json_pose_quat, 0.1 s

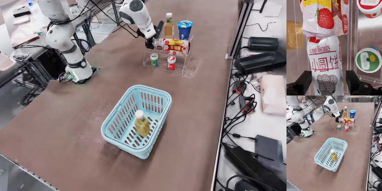R 462 329 149, 1 50 -87, -3 -87 -50, 63. Camera 879 -606 743, -36 57 -74, 90 41 -12
{"arm": {"position": [0.462, 0.329, 0.149], "rotation": [0.257, -0.966, 0.017, -0.001], "gripper": 0.063}}

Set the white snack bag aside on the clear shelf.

{"arm": {"position": [0.463, 0.329, 0.148], "rotation": [0.258, -0.966, 0.016, -0.004], "gripper": 0.023}}
